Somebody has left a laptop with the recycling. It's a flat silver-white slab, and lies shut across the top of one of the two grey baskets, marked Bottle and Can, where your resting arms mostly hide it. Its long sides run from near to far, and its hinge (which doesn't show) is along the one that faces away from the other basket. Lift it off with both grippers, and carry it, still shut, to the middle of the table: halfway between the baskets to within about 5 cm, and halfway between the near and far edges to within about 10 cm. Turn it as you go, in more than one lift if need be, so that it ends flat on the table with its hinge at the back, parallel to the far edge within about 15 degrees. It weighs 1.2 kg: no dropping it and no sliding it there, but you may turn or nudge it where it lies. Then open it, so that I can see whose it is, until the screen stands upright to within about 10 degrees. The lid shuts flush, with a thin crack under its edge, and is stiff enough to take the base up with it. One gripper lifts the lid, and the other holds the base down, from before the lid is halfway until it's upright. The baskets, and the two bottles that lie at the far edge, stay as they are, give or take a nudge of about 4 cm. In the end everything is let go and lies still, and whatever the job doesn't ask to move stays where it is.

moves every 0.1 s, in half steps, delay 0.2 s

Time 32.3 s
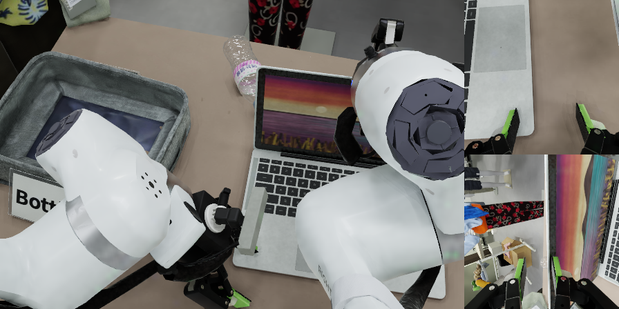C555 R543635381513561578490579440038e551574221 L504689331561578486483496402077e413554282

L498512499
L498512499
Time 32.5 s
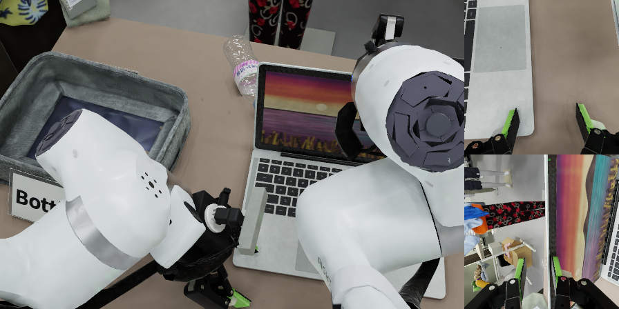C555 R543635382513561578490579440038e551574222 L504689331561578486483496402077e413554282

L498512499
L498512499
L498512499
L498512499
L498512499
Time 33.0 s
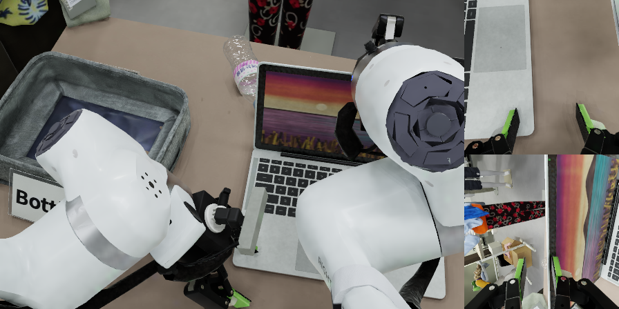C555 R543635382513561578490579439038e551574222 L504689331561578486483496402077e413554282

L498512499
R499496494502500500540 L498508499499500504512
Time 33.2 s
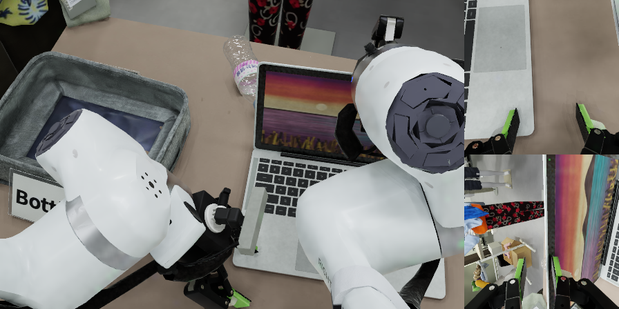C555 R543636381513561578490579439038e551574222 L504689331561578486483496402077e413554282

R497492488502500500540 L497502497499500504512
R499480473500500500540 L495490497499502502510
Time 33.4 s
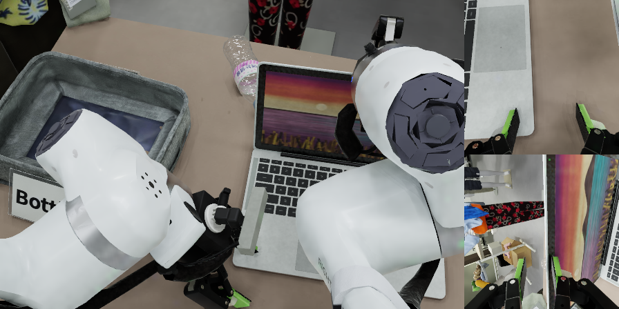C555 R543635381513561578490579440041e551575221 L504689331561578486483496402079e414554282

R502472460500500500537 L494474500
R516460442500500500527 L483454490
